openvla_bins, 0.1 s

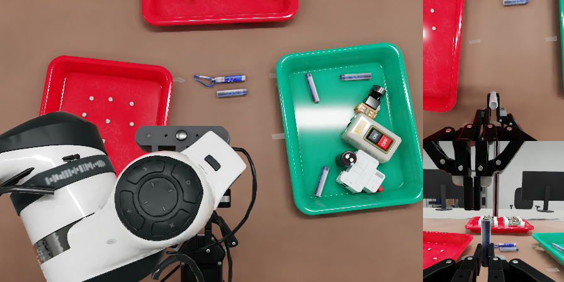R -19 104 750, -1 -99 15, 100 -1 -2, 12. L -34 94 681, 2 13 99, 100 0 -2, 8. Camera 865, -2 -14 -99

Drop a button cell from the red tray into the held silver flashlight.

128 128 128 128 128 128 1 128 128 128 128 128 128 0
